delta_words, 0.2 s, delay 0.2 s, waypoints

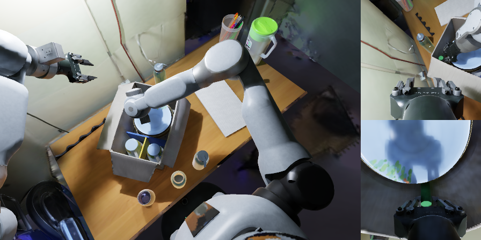R -202 839 489, -17 79 59, -96 0 -28, 25. L -324 571 440, 25 83 50, 26 44 -86, 47. Camera 963, 0 92 39, 100 0 0

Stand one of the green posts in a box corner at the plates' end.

R right 1 down 17 tipaway 0 close 25 L right 0 tipaway 0 open 1
